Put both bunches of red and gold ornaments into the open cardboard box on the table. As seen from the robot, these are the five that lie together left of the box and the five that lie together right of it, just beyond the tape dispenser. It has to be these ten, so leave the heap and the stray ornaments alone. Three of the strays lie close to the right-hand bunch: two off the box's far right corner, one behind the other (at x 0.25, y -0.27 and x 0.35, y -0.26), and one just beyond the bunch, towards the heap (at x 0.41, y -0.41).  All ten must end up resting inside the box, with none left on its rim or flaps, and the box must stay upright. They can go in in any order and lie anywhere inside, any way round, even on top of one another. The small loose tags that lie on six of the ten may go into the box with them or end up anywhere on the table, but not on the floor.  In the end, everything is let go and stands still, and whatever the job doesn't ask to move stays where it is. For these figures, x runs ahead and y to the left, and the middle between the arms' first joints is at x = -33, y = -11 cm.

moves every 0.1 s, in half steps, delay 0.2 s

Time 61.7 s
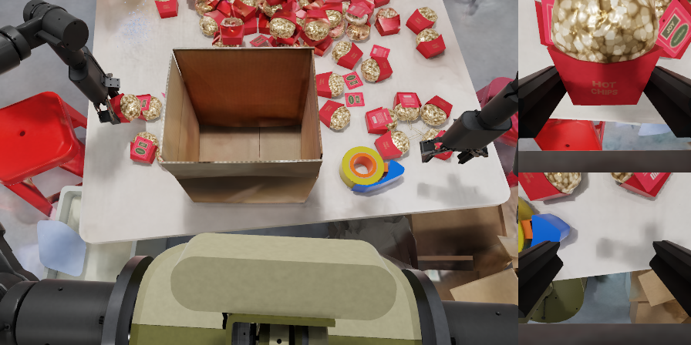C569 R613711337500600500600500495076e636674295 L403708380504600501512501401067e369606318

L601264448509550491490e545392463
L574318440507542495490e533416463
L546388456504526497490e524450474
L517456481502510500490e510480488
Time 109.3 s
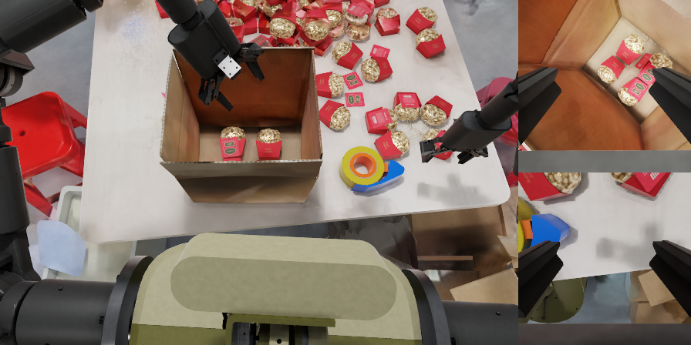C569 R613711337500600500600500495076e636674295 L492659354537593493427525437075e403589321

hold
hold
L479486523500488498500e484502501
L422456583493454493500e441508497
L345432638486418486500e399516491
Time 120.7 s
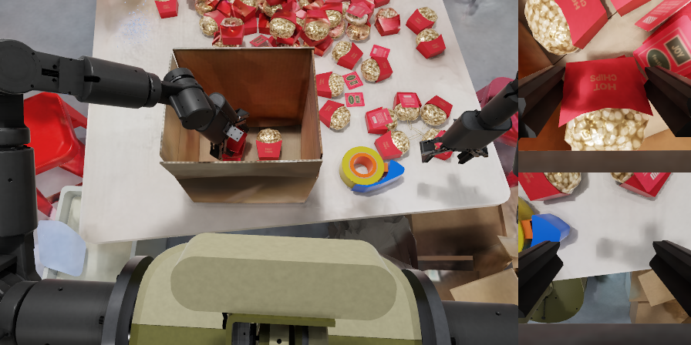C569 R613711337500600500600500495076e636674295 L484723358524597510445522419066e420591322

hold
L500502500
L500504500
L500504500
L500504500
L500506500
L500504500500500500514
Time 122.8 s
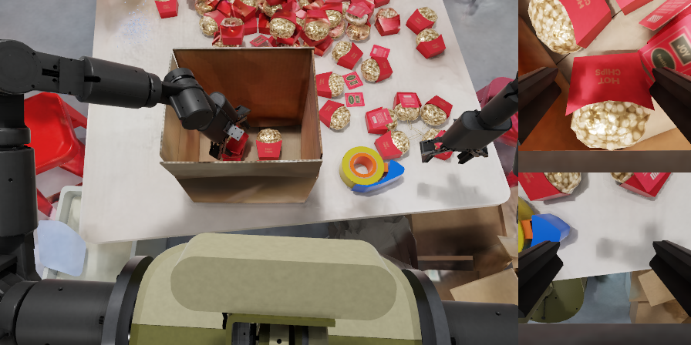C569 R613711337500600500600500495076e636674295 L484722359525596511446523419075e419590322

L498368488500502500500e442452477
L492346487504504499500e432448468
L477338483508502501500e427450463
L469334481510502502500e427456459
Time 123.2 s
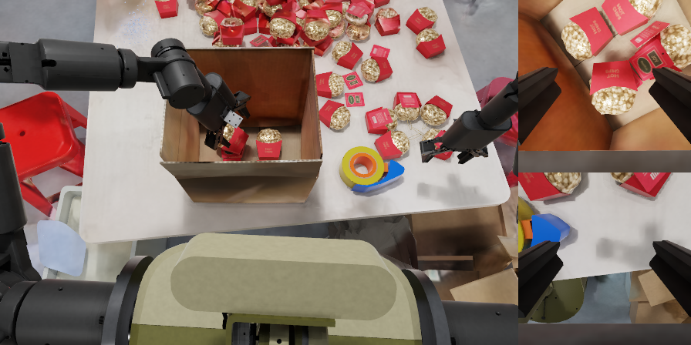C569 R613711337500600500600500495076e636674295 L485698356525596509445522420075e408582318

L460340480512504502500e431462458
L454356479514502502500e435470460
L451380481513500504500e446478464
L459408484510502502500e459484472
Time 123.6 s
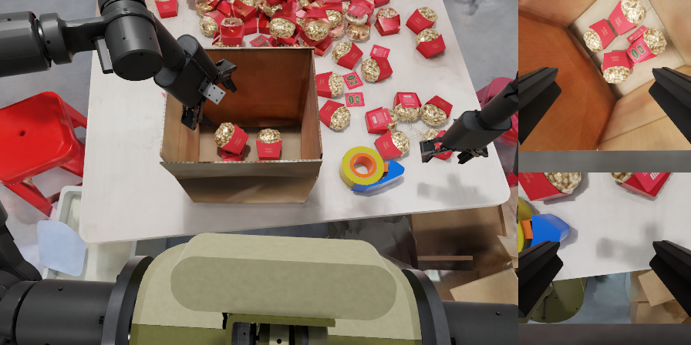C569 R613711337500600500600500495076e636674295 L478664352524596516443528423075e394573310

L476446490508500501500e473492482
L491478495e489496494
L498496498
hold
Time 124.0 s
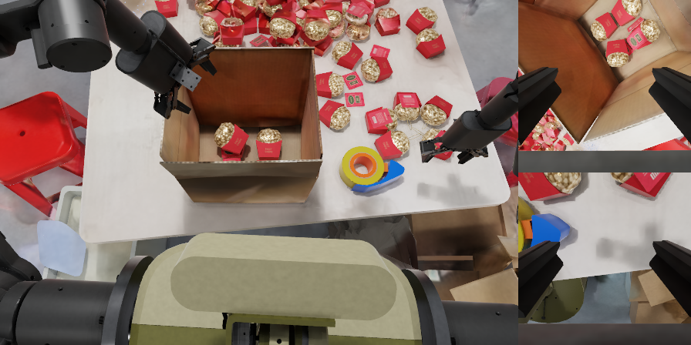C569 R613711337500600500600500495076e636674295 L471647349523595523443532425075e386570305

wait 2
L486500498498500500500e490508504
L450496492494500503500e463528512
L407492488495500507500e436552516
L373494488493496509500e417570513
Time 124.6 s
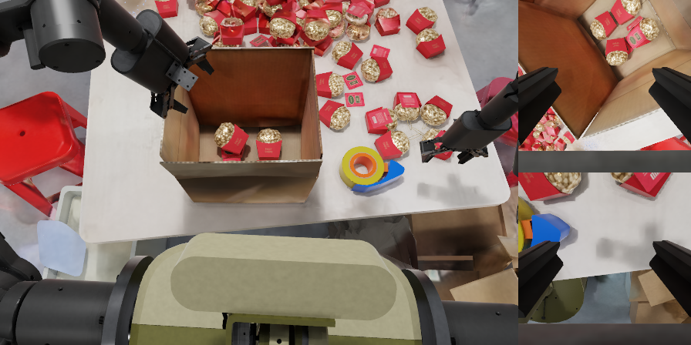C569 R613711337500600500600500495076e636674295 L468646349523595523443532425075e383572305

L361494491495492509500e418572507
L370498494497492509500e427566499
L413502498497494505500e455544497
L465502499e482518499
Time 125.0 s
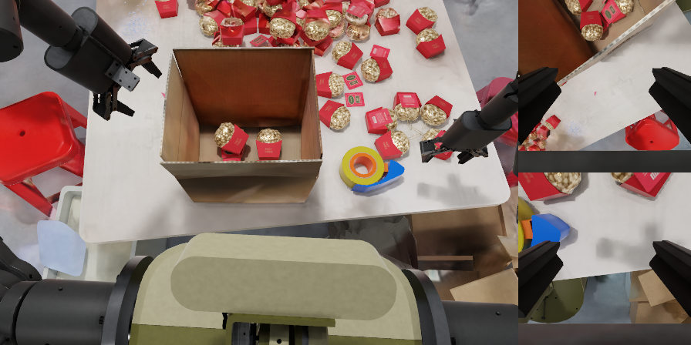C569 R613711337500600500600500495076e636674295 L438645346515597520444525421075e367585307

L494500499
hold
hold
hold
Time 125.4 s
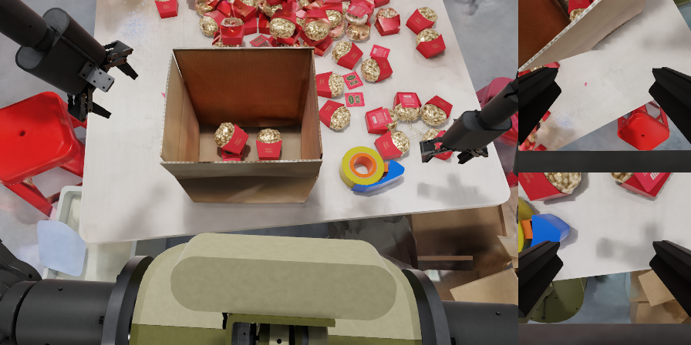C569 R613711337500600500600500495076e636674295 L434645346513597519444523420075e363589307

R499500504500496500500e502498502
R498502512500484500500e509488503
R496502525502468498500e519478505
R497506533502456498500e528466508
R500510536502448498500e533458507
R504514536500442498500e539450506
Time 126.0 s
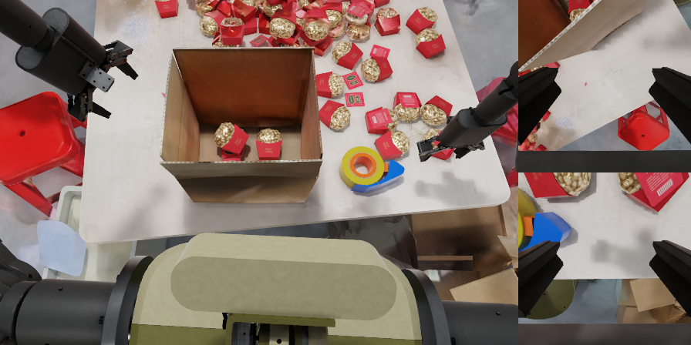C569 R612712341501600500599499513076e638670296 L434645346513597519444523420075e363589307

R509518533498442500500e543442503
R521522531496446501500e546438499
R532528525496450501500e545438493
R546528523498458502500e546436487
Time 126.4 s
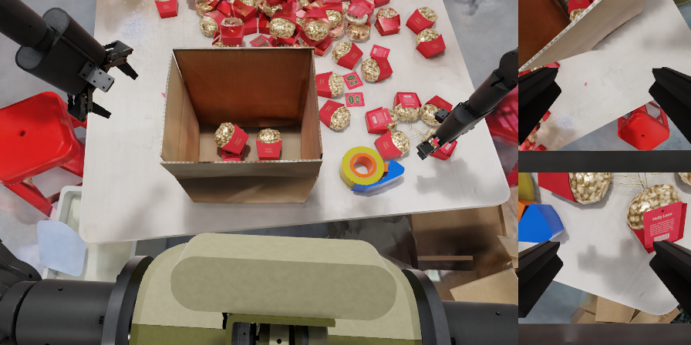C569 R613715348501600500584499554076e647660297 L434645346513597519444523420075e363589307

R556524520498466502500e544440483
R562522519500472502500e538446482
R563520516502478502500e535454480
R559514513502486502500e527462482
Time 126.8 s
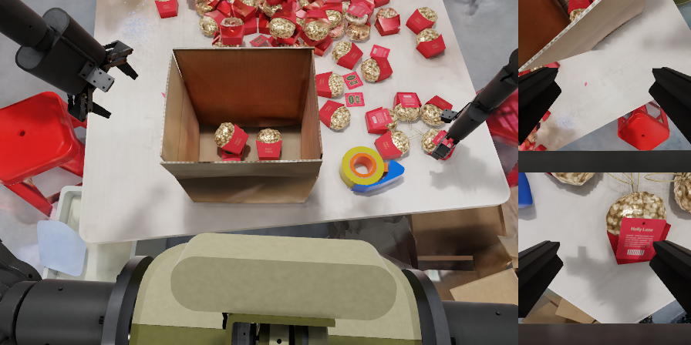C569 R622721352500600498563501578076e656647294 L434645346513597519444523420075e363589307

R548508511502490502500e520470485
R531502507e513482490
R510500502e505494495
hold
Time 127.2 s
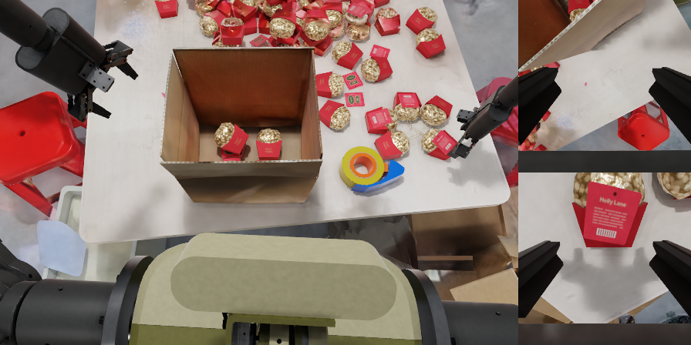C569 R634724355499600499554501584076e661639291 L434645346513597519444523420075e363589307

hold
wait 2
R500512500502500498500
R502524498
R500528498
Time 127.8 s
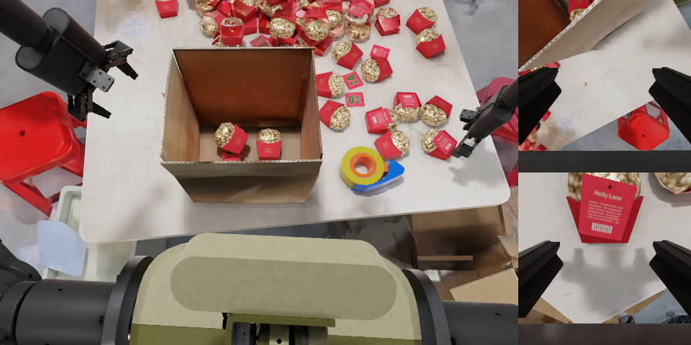C569 R634724355499600500554500584076e662639291 L434645346513597519444523420076e363589307

R500518498
R500518498
R502524500
R500528500
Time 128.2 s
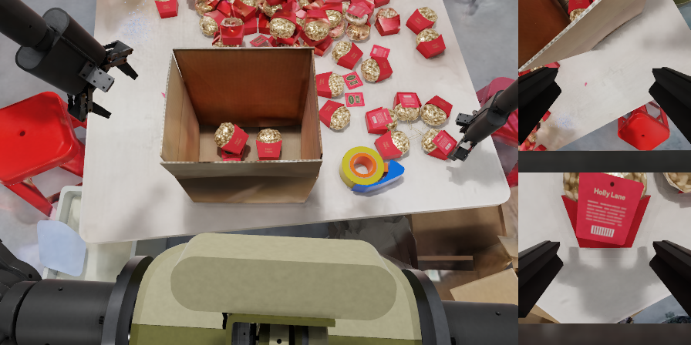C569 R634729355500600501554500584076e662641290 L434645346513597519444523420076e363589307

R500526500
R500524498
R500514500
R494506503
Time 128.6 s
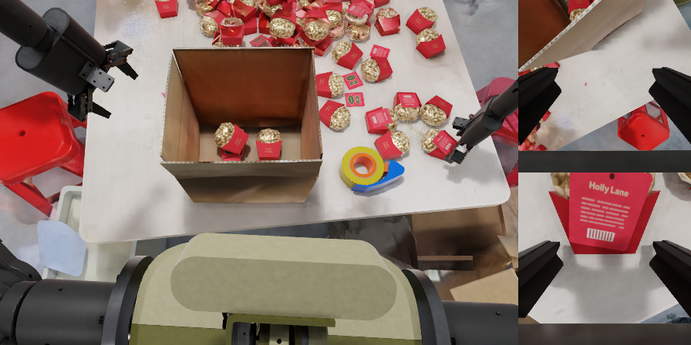C569 R635734355500600501555499584076e661643290 L434645346513597519444523420076e363589307

R489504508
R485504510
R485502508
R491502506
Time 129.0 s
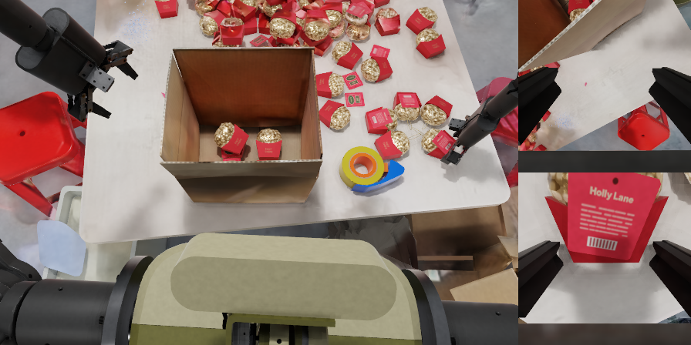C569 R633736356500600500554500584076e660644291 L434645346513597519444523420076e363589307

R496502503500500500480
R500500500500500500480
R500500500500500500485
R500500500500500500492
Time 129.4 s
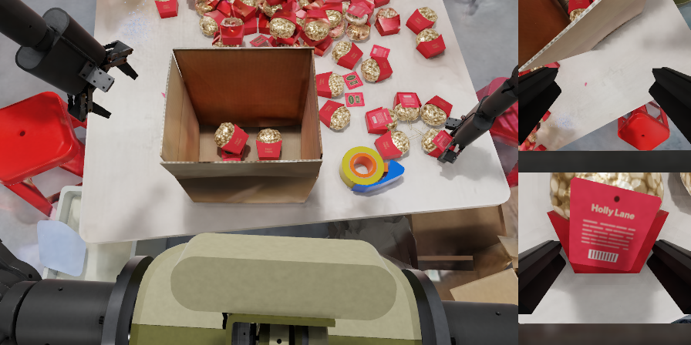C569 R632736357500600500554500584068e659644292 L434645346513597519444523420076e363589307

R500500500500500500492
R500500500500500500492
R500488500497500494490
R502476500492500487490
R502472498490500485490
R498470500492500485490
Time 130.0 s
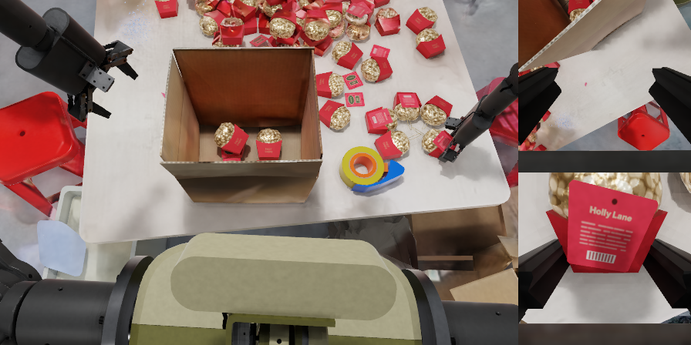C569 R632735356503600498554500584065e657644294 L434645346513597519444523420076e363589307

R500480500494500489490
R498492502
hold
hold
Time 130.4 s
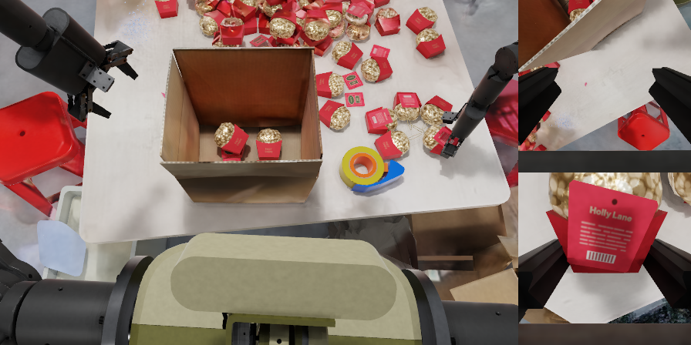C569 R631730357512599493554499584065e652641300 L434645346513597519444523420076e363589307

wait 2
R479480507498492502490e491492509
R425428524499474506490e465470534
R362362534500452510490e436440555
R320306524500432510490e405408567
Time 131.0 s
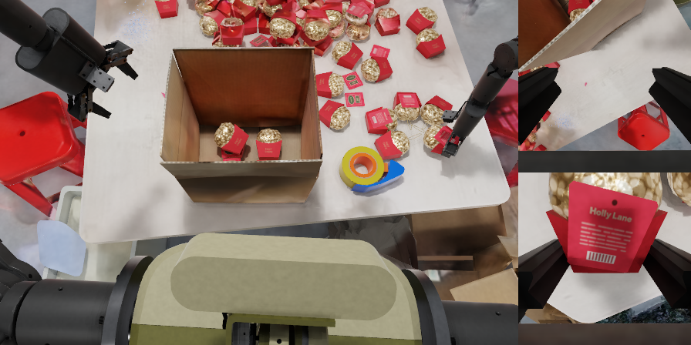C569 R629726357512599492550501587065e649638302 L434645346513597519444523420076e363589307

R315280495498420502490e386388560
R334280463497418494490e377378544
R363300440498424490490e382380521
R405344436498438486490e405402503
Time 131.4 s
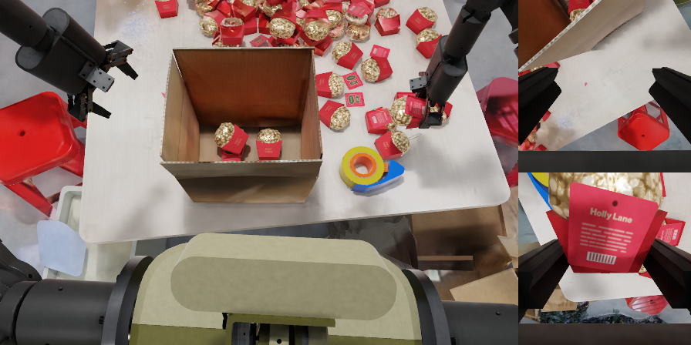C569 R592686359511599496499504600065e630620314 L434645346513597519444523420076e363589307

R447410456498462490490e439440497
R479466483499486496490e477476497
R497494496
hold
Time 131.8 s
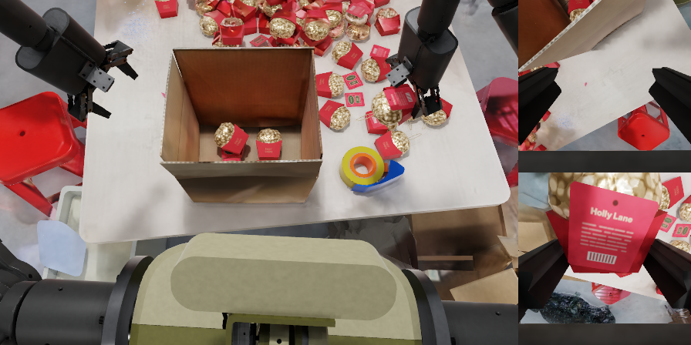C569 R574658349518598501462506592065e613602316 L434645346513597519444523420076e363589307

hold
hold
R428468503510476511490e471482498
R269398484531424530490e409442486
R312416479526438522490e427452487
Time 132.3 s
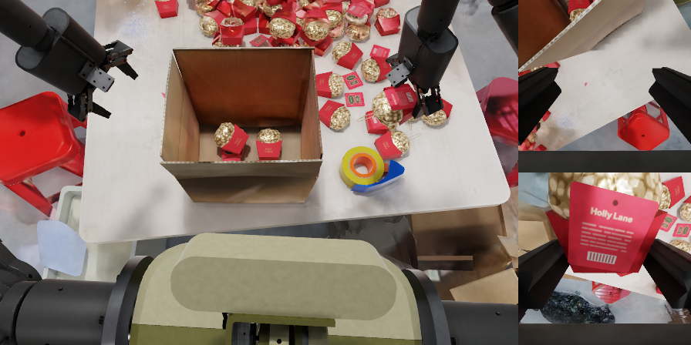C569 R572657349517598502459505591065e610601315 L434645346513597519444523420076e363589307

R293404431526428522490e415448475
R285402410526424524490e412448469
R383448439514460512490e451474481
R480490489504492501490
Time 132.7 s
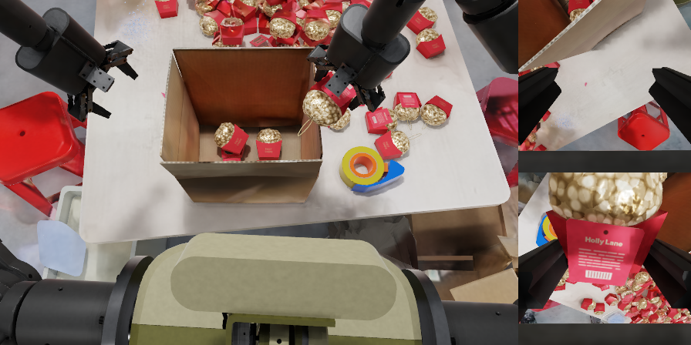C569 R528636339491597524420478556065e595591312 L434645346513597519444523420076e363589307

hold
hold
hold
hold
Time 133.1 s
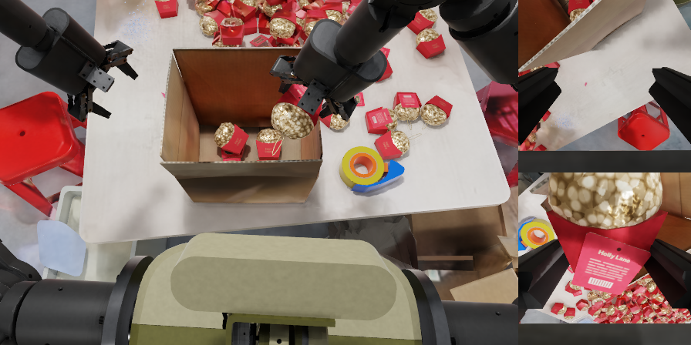C569 R518632334485595527415474546065e589590311 L434645346513597519444523420076e363589307

R489516506496502503490e495512505
R459562523485508508490e482544517
R425622540474514514490e468582527
R402676548468520517490e458616529
R393720543466524517490e449640522
R403742525468526513490e448646506
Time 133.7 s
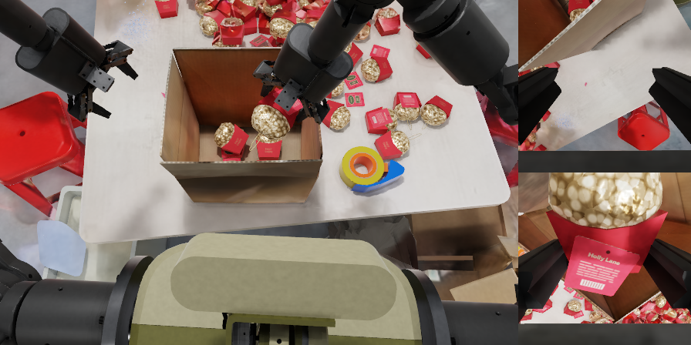C569 R507650341479596516421474556065e585601314 L434645346513597519444523420076e363589307

R418744505471524511490e448640490
R436726482477520506490e454624479
R457678472484516502490e464594475
R474608474490508502490e477556481
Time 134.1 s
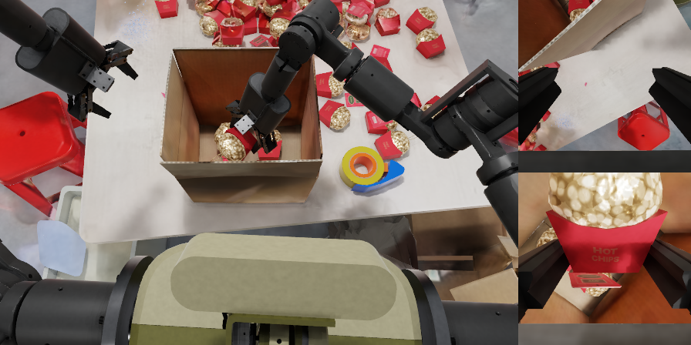C569 R488701346471596499436482575065e574629315 L434645346513597519444523420076e363589307

R490542487e491520491
R497508496
hold
hold
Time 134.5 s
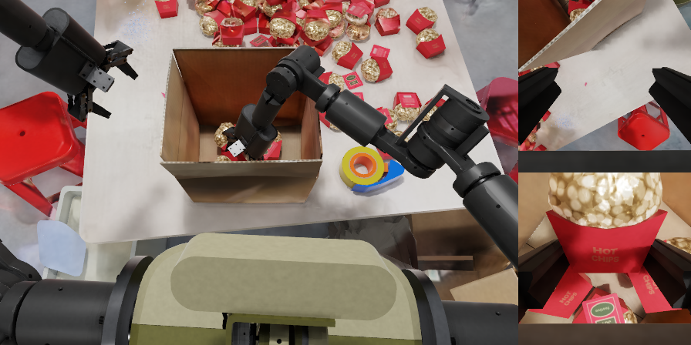C569 R484720342470595494440486579065e570641312 L434645346513597519444523420076e363589307

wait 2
R500502500
R500504500
R500506500
R500506500
hold
R500502500500500500514
R500500500500500500514
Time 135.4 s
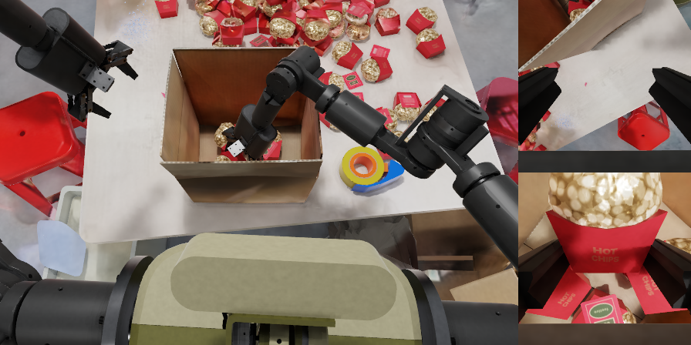C569 R483721342470595495440486579065e570641312 L434645346513597519444523420076e363589307

R500500500502500500511
R500500500500500500507
R500500500500500500505
R500500500500500500505
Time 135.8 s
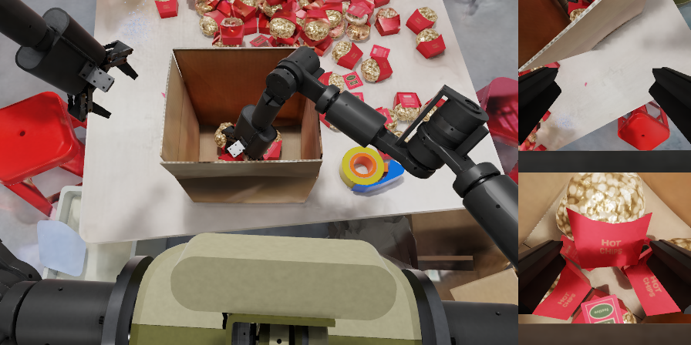C569 R483721342470595495440486579072e570641312 L434645346513597519444523420076e363589307

R500500500500500500505
R500500500500500500505
R500500500500500500505
R500500500500500500505
R500500500500500500505
R500500500500500500505
R500500500500500500505
R500500500500500500505
R500500500500500500505
R500500500500500500505
R500500500500500500505
R500500500500500500505
R500500500500500500505
R500500500500500500505
R504480510502498502505e507490505
R516424536507492507505e527462518
R532352562514484514505e553428530
R543292566519476517505e574400531
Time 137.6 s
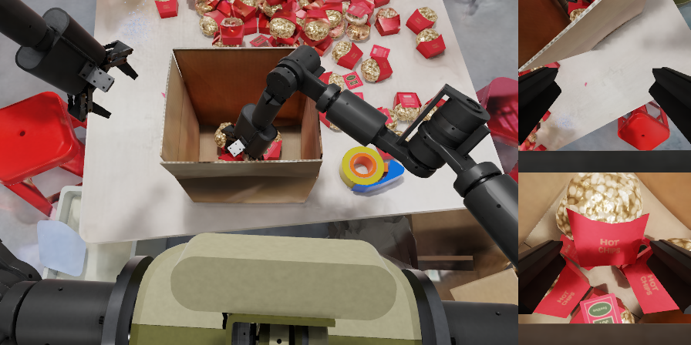C569 R485715345468595496438483577072e574636313 L434645346513597519444523420076e363589307

R555248552525468520505e585376523
R560236523531464519505e593372510
R561260499533466517505e584380495
R553312479528472512505e571406485
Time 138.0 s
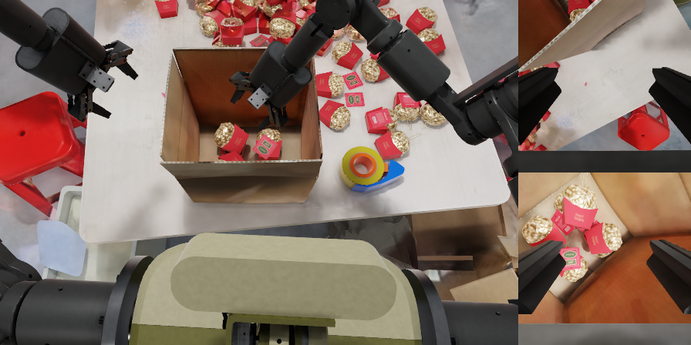C569 R494672355457590503428464559072e586618318 L434645346513597519444523420076e363589307

R536384482517482505505e540440486
R513454494507494503505e515476494
R504492497502500500505
R502500500500500500505
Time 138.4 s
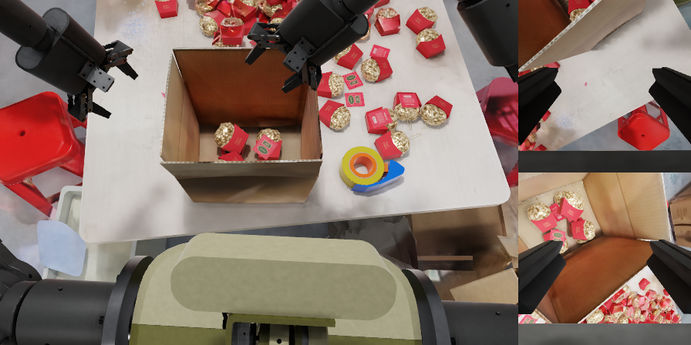C569 R502638352449586509422450538072e599600316 L434645346513597519444523420076e363589307

R500500500500500500505
R500500500500500500505
R564528536497506492505e530500499
R712584600490522475505e596502495
R826616619482534464505e643506482
